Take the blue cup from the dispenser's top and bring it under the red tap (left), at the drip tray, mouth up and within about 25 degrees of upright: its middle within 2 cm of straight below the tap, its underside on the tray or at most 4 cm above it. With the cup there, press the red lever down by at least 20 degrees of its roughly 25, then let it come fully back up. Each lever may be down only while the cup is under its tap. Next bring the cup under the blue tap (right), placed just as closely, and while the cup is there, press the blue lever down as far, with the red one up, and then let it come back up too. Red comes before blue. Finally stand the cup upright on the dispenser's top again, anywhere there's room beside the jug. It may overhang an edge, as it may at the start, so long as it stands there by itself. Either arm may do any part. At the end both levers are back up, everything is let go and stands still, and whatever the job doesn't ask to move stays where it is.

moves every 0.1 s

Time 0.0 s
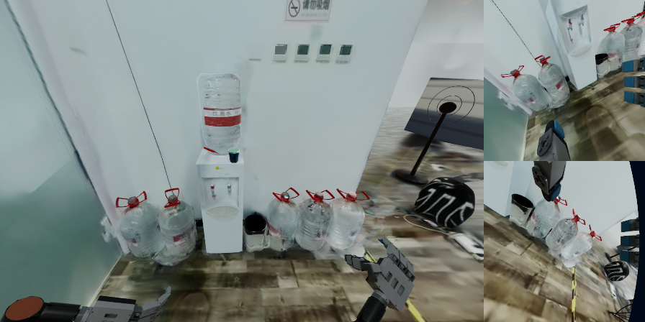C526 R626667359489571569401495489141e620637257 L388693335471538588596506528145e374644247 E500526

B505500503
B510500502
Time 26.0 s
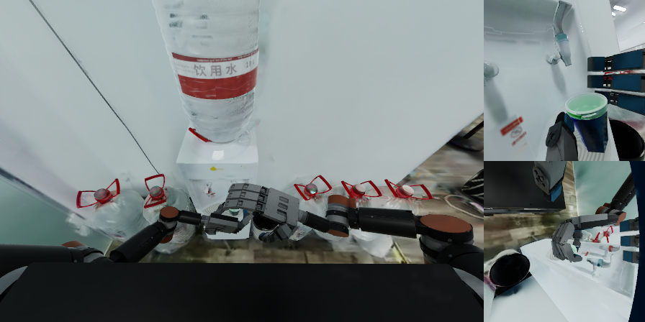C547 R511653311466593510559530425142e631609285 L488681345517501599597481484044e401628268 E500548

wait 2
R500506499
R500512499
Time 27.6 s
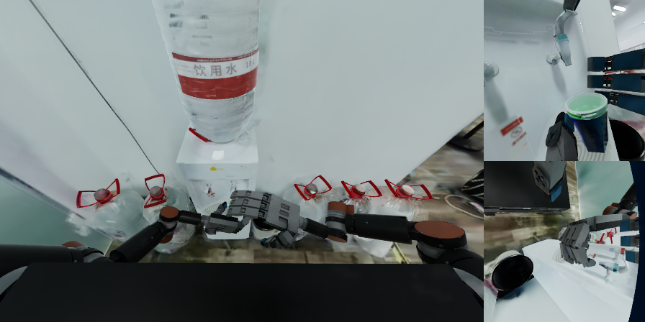C547 R513662309465593510559530425142e629613283 L488681345517501599597481484044e401628268 E500548

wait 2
R501501500
R501502500
R502503500
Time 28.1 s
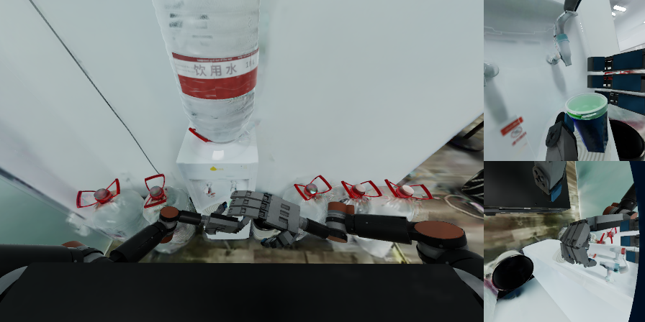C547 R513663309465593510559530425142e629613283 L488681345517501599597481484044e401628268 E500548

R502503500
hold
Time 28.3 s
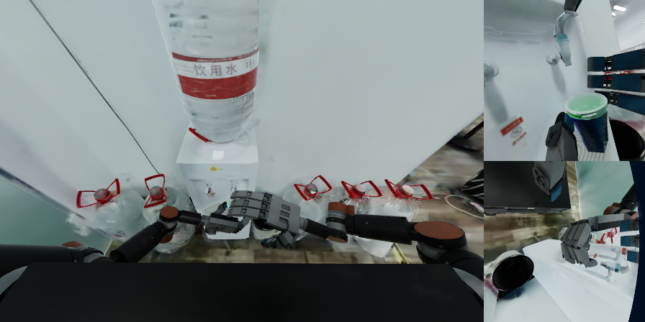C547 R514663309465593510559530425142e629613282 L488681345517501599597481484044e401628268 E500548

hold
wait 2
R499490501
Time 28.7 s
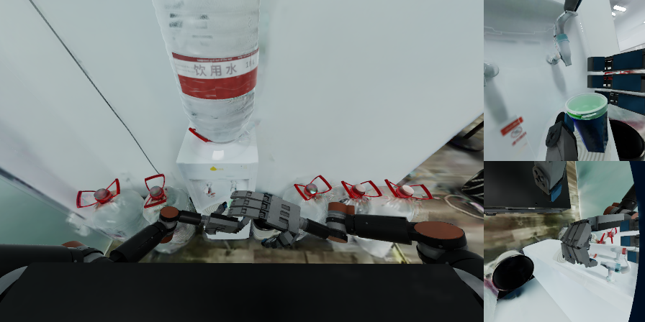C547 R514663309466593510559530425142e630613283 L488681345517501599597481484044e401628268 E500548

R497479501
R498474502
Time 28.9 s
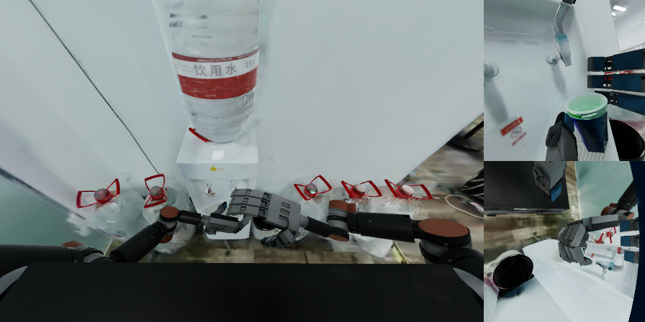C547 R513658309466593510559529425142e632611284 L488681345517501599597481484044e401628268 E500548

R500473502
R516481501
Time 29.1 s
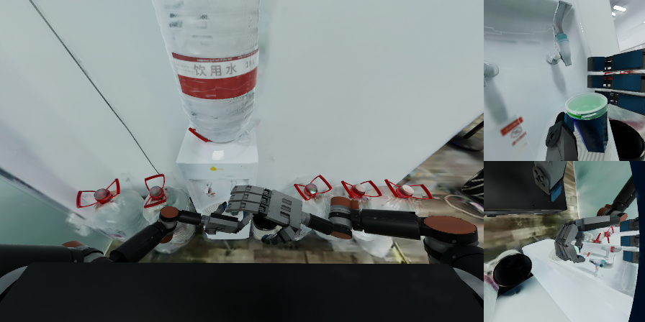C547 R514653310466593510559530425142e635609284 L488681345517501599597481484044e401628268 E500548

R531490500
R544495499 L500498487
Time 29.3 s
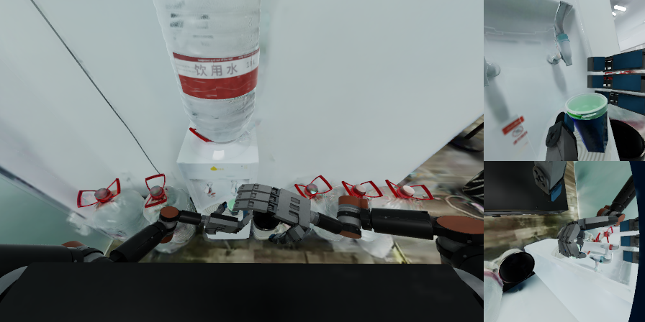C547 R522651309465593510559530425142e642606283 L489680344516501599597481484044e401629266 E500548

R553496499 L500497473
R557498499 L501495459
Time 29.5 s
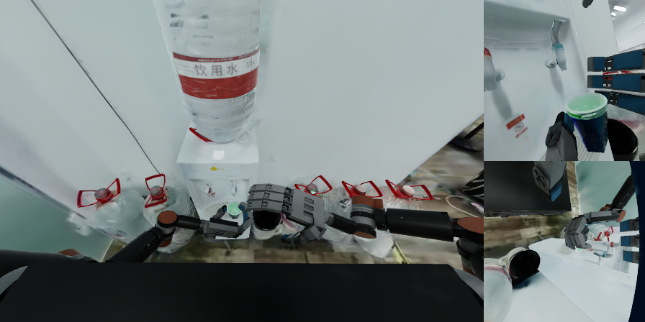C547 R534650308465593510559530425142e650602280 L489679337516501599597481484044e398632260 E500548

R557498499 L501492452
R553498499 L503473464500502500500
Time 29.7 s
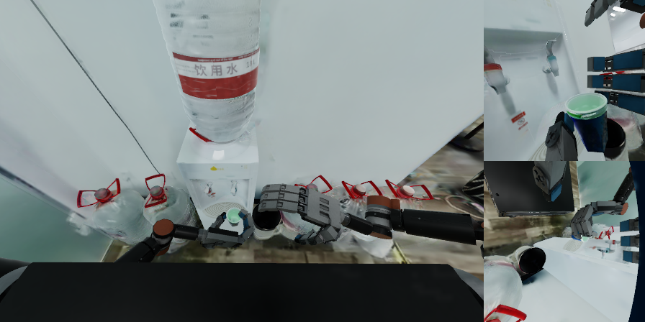C547 R545650308465593510559530425142e658599276 L489676328517502599597481484044e394634253 E500548

R549498499e530488476 L506453480500504500500
R538498499e522492479 L508442492502505500500
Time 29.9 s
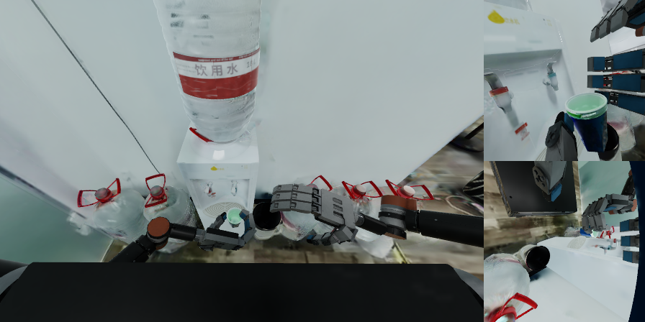C547 R555649307466593510559530425142e663596272 L490665324520502598596481481044e391634253 E500548

R528499500 L508439498502505500500
R514499500 L508437499501505500500
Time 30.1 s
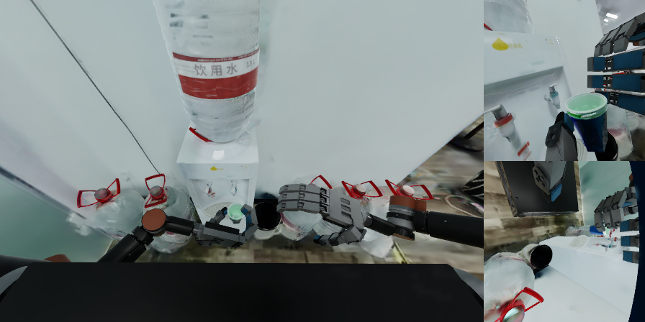C547 R560649307466593510559530425142e666595269 L492651324523502597596481478044e389633257 E500548

R504500500 L508437499501505500500
L508437501502504500500
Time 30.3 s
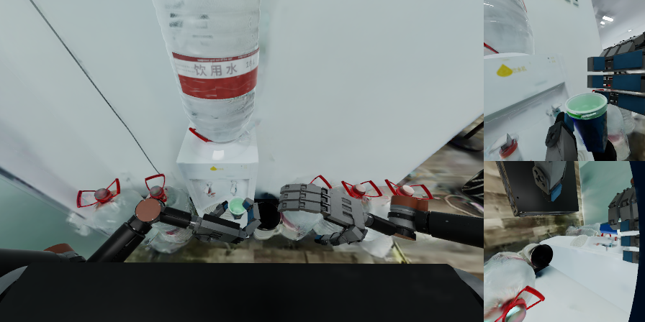C547 R560649307466593510559530425142e666595269 L493638323526503596595481475044e390631264 E500548

L508436502502503500500
L509436503502503499500
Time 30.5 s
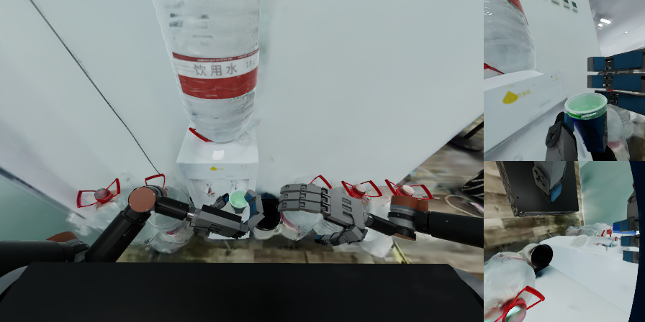C547 R560649307466593510559530425142e666595269 L495625323528502596594482472044e393627271 E500548

L510436505
Re501503495 L510436506501501500500
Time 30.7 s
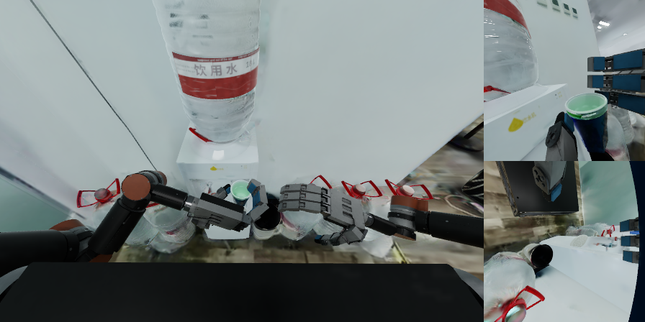C547 R560649307466593510559530425142e666595269 L497612324529502596594481471044e397622278 E500548

Re501503495 L510436506501502500500
L510436507
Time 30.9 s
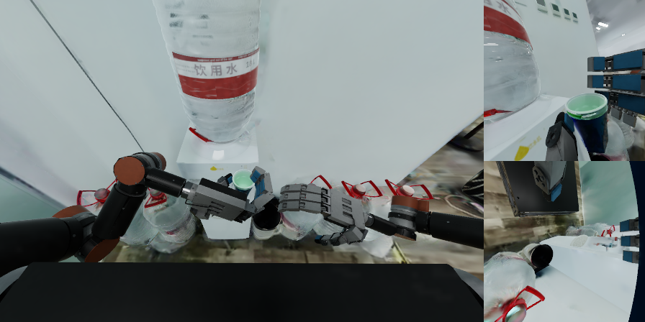C547 R560649307466593510559530425142e666596268 L499599326531502595594482470044e402615286 E500548

L510438507
L507460523
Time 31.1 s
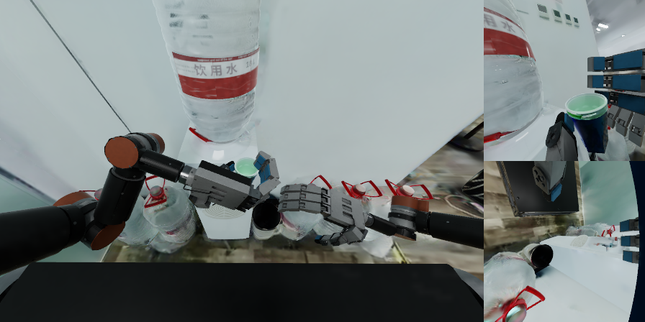C547 R560649307466593510559530425142e666595268 L501587328531501595594482470045e406607292 E500548

L505482539501499500500e499474521
L502497546500497500500e495479516
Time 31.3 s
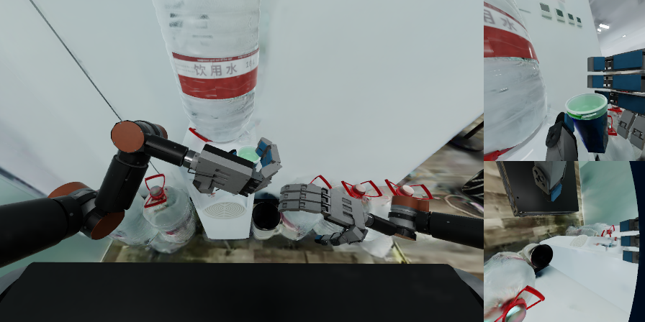C547 R560649307466593510559530425142e666596268 L502585337530501595594481471045e406602296 E500548

L501503547500496500500
L501506540499497500500
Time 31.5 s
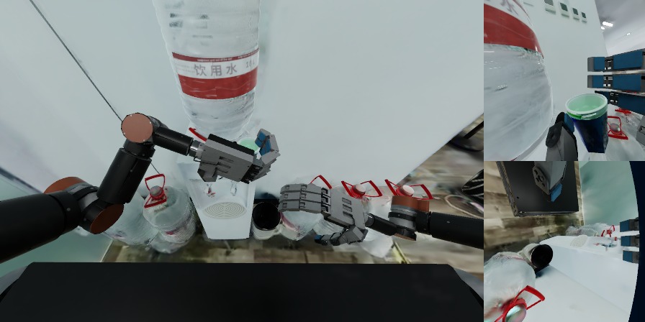C547 R560649307466593510559530425142e666596268 L503586347527501596595482473045e406599298 E500548

L501507533500498500500
L500509522
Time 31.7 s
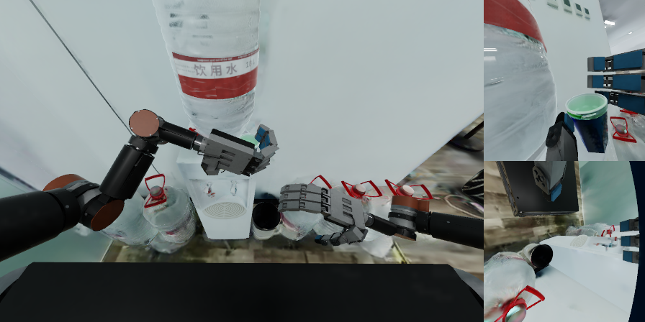C547 R560649307466593510559530425142e666596268 L503588354526501597595482474045e407597299 E500548

L500510513e494496504
L500509506e492498503
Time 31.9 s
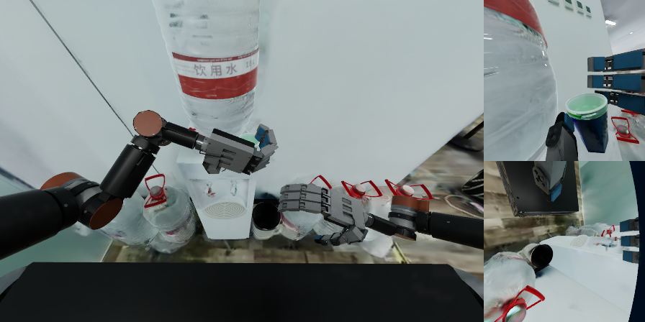C547 R560649307466593510559530425142e666596268 L503589356526501597595481475045e406596299 E500548

L499509502
L500505500
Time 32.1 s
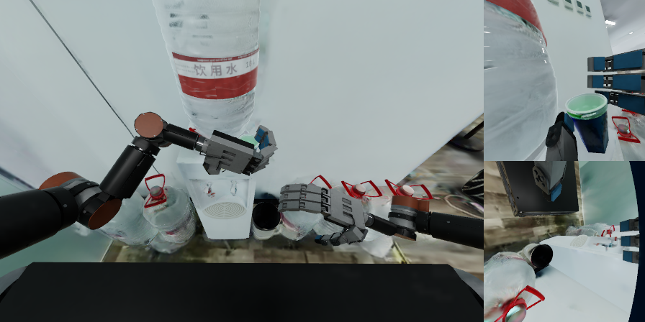C547 R560649307466593510559530425142e666596268 L503590356526500597595481474045e405596299 E500548

hold
hold
hold
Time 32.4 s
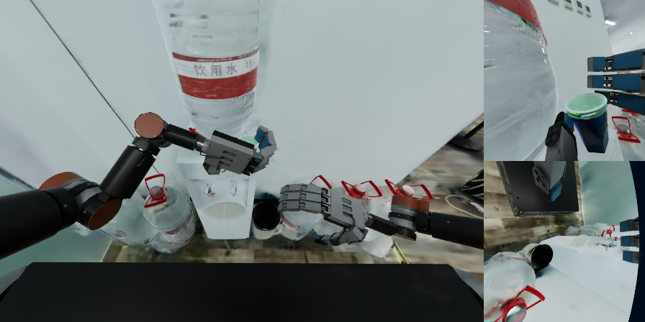C547 R560649307466593510559530425142e666596268 L503591356526500597595481474045e405597299 E500548

L500501500499499500540
L500501500499499500540
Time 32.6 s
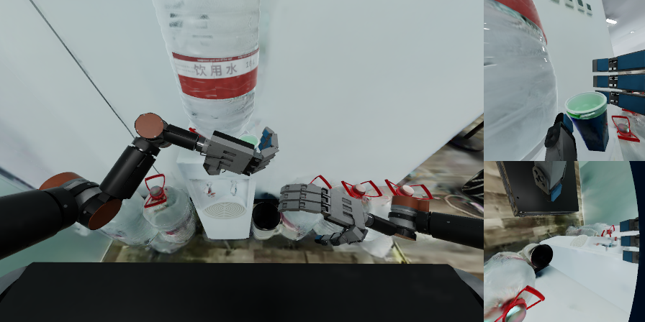C547 R560649307466593510559530425142e666596268 L503591356525501597595481475068e405597299 E500548

L500500500500500500540
L500500500500500500536
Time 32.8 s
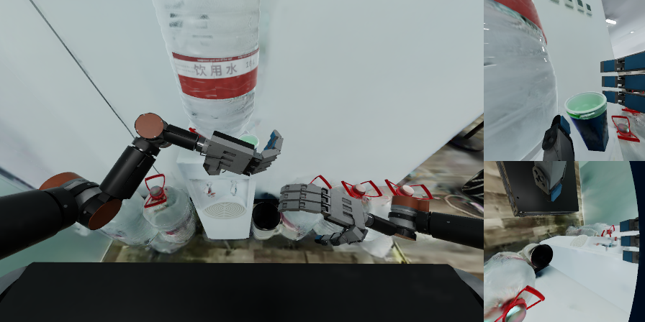C547 R560649307466593510559530425142e666596268 L503591356525501597595481475096e405597299 E500548

L500500500500500500522
L500500500500500500507
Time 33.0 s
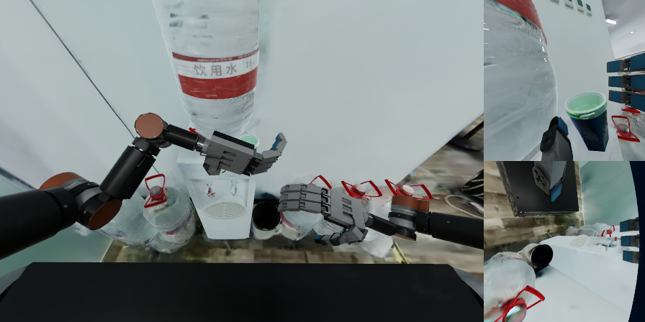C547 R560649307466593510559530425142e666596268 L503591356525501597595481475109e405597299 E500548

hold
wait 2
L498499489
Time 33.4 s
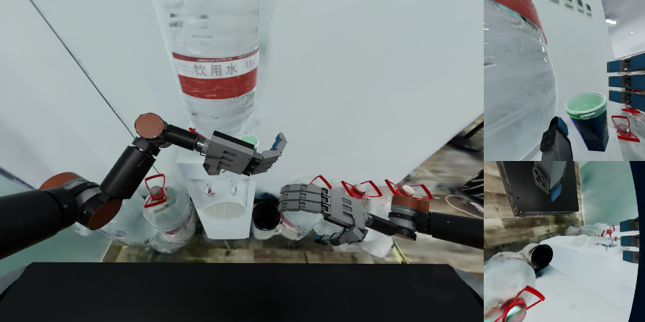C547 R560649307466593510559530425142e666596268 L503591355525501597595481475109e405597299 E500548

L496498478
L496499472
